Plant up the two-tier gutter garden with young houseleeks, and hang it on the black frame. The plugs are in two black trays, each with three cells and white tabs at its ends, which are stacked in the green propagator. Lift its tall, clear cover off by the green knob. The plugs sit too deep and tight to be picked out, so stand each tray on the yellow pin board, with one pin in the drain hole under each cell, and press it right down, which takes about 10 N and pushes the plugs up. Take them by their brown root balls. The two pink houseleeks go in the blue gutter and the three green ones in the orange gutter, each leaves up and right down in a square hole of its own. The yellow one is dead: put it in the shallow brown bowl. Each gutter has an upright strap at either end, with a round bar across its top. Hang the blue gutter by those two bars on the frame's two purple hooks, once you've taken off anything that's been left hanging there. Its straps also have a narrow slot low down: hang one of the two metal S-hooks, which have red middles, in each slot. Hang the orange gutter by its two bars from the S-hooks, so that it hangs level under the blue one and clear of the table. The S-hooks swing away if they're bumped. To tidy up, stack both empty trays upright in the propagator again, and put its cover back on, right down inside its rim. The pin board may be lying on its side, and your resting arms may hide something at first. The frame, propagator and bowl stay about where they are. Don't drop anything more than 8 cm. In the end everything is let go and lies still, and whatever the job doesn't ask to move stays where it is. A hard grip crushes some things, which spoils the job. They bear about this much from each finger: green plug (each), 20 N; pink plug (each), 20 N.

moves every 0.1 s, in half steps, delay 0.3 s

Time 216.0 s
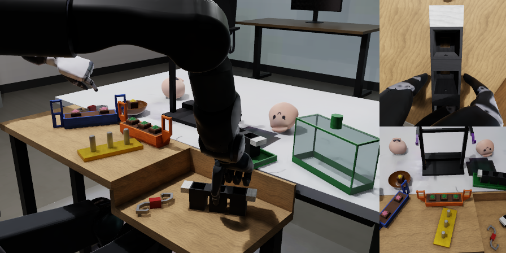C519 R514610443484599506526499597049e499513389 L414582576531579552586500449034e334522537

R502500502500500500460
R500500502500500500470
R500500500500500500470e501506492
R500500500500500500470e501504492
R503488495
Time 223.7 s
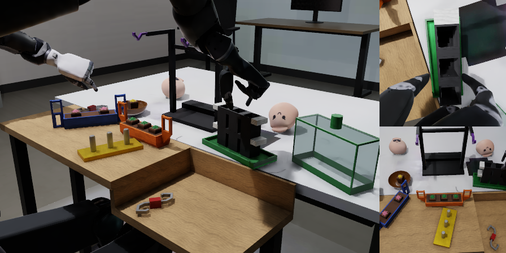C519 R528567481492597522587496550044e487485422 L414582576531579552586500449034e334522537

R563448441520534501500e505470455
R542464463514522500500
R543474465514522502500
R552482457517530505500
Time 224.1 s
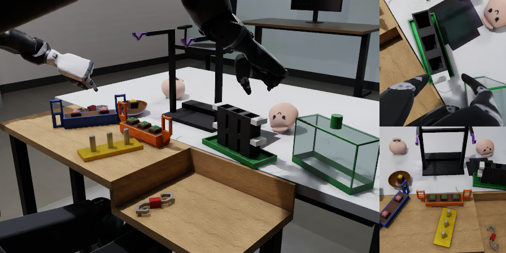C519 R538556472499593537596490527044e490479412 L414582576531579552586500449034e334522537

R544490462511524504500
R547498456511524504500
R553504451515530506500
R543506456511524504500
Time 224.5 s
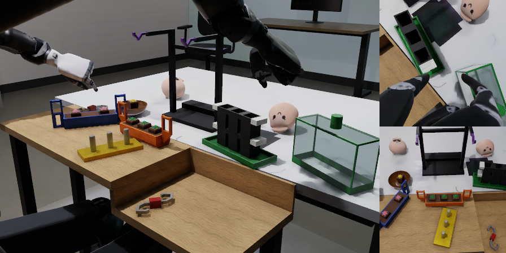C519 R546551466505589546599489511044e491477407 L414582576531579552586500449034e334522537

R545518454511524502500
R549526453517528503500
R540526459511522502500
R539538453511524502500
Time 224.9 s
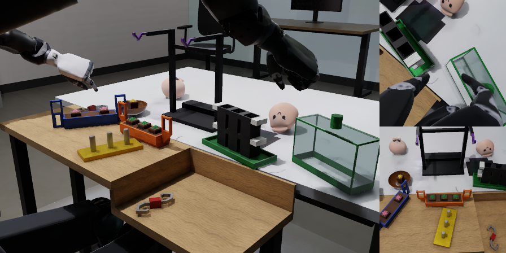C519 R554551459510585552599492494044e493480403 L414582576531579552586500449034e334522537

R542540459514526502500
R538544457512522502500
R532544462508518501500
R528536471508516501500
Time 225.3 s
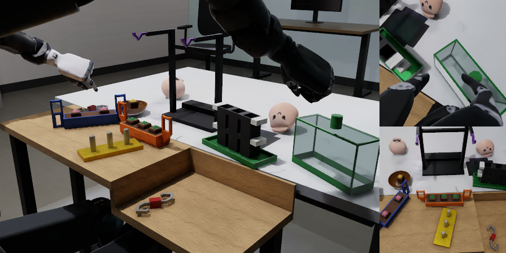C519 R561555454519579559597494478044e495486400 L414582576531579552586500449034e334522537

R524532476508514501500
R519526481506512501500
R514524486504510501500
R507516493502506502500
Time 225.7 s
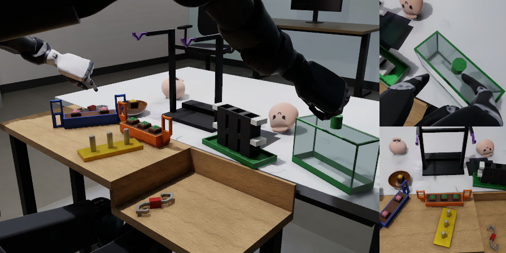C519 R568561449526574562594495466044e497492399 L414582576531579552586500449034e334522537

R506514497
R508512499502504502500
R510516500504506501500
R509518503
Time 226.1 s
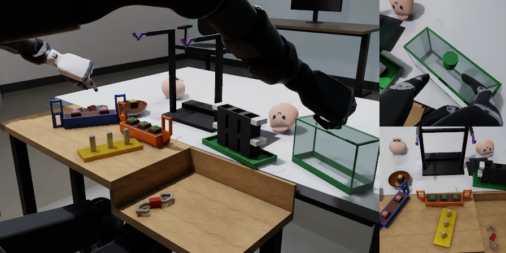C519 R570564446530572563592496461044e498496399 L414582576531579552586500449034e334522537

R504518501502502502500
R500512500
R498506500
hold
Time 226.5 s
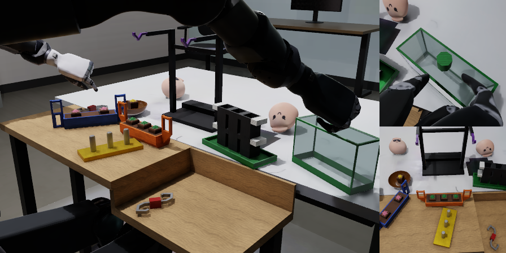C519 R572565447532571563591497458044e498499400 L414582576531579552586500449034e334522537

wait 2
R505506507
R511510514
R512518522
R511524527
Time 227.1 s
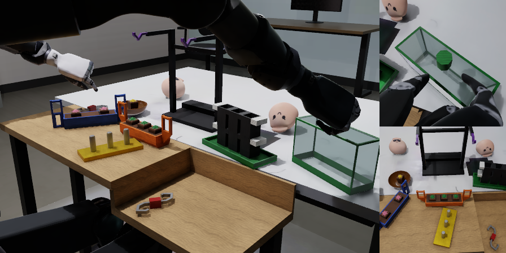C519 R573566447532570563590497457044e498500401 L414582576531579552586500449034e334522537

R507526527
R504526526
R502524522
R501520520
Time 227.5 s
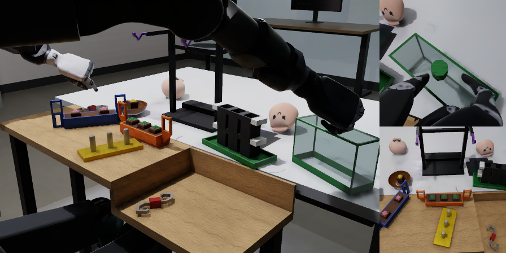C519 R576567450533570564590497457044e497505405 L414582576531579552586500449034e334522537

R498516512498500502488
R497512505498500500488
R496508501498500500495
R498504498
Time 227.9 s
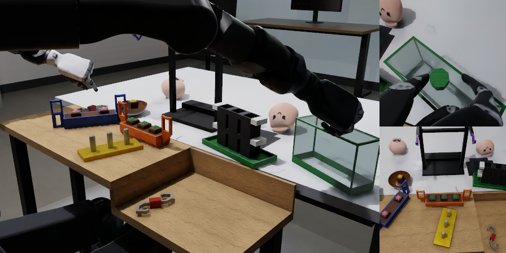C519 R578570454532570564590497457044e495511410 L414582576531579552586500449034e334522537

hold
hold
R502498500500500500464
R500498500500500500464
